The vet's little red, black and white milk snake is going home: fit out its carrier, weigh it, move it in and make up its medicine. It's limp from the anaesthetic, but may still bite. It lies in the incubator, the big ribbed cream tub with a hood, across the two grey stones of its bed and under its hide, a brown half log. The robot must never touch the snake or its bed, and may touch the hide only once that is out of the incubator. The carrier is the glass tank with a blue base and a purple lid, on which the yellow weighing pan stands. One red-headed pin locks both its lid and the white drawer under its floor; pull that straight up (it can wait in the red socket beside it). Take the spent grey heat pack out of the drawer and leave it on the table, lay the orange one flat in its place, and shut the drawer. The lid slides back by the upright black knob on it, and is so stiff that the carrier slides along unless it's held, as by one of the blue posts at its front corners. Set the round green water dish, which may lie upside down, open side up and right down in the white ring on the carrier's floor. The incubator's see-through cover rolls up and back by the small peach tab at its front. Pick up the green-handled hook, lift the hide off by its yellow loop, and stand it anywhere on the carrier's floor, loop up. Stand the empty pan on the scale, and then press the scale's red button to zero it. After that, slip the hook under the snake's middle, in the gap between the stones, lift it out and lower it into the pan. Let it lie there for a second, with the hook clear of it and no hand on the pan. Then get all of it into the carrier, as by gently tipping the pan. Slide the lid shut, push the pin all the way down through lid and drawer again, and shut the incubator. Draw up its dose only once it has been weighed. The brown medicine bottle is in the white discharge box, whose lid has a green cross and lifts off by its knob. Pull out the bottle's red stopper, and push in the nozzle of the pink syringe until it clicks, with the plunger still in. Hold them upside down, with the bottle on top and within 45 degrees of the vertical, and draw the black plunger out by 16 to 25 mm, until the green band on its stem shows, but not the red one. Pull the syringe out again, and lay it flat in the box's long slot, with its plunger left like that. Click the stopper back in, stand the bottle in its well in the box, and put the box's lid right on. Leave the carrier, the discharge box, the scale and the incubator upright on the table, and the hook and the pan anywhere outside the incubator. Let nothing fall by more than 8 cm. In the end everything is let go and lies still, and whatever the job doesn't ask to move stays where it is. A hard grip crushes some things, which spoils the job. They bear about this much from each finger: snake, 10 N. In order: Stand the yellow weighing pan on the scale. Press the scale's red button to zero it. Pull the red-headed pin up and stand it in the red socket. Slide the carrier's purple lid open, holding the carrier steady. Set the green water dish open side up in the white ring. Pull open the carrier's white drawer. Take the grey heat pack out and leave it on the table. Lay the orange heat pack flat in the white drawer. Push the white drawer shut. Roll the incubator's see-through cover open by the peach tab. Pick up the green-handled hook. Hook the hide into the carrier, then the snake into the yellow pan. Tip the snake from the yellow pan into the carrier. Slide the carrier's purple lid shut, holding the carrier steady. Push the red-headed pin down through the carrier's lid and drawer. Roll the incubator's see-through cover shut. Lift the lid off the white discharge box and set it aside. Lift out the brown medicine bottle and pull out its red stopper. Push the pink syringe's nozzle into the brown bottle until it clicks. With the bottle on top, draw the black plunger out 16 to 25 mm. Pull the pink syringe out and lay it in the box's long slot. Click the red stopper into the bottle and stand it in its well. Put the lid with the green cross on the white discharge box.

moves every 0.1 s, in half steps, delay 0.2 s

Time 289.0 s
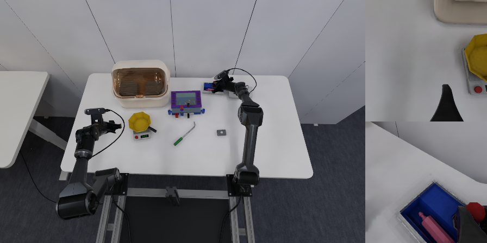C562 R543756457450559563578499562017 L401714361495581559600500509045

hold
R500498500502500501518
R500498500502500501518
R500500500500500500514
hold
hold
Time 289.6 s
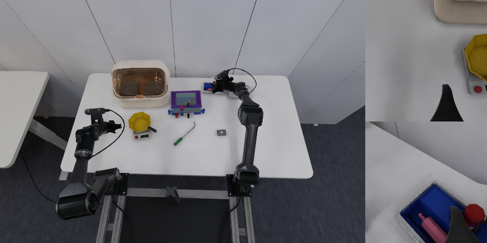C562 R543755457450558564578499562033 L401714361495581559600500509045

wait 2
R513486484
R524472471500502500500
R548452464496514499500
R565434467496526499500
R584430467492544497500
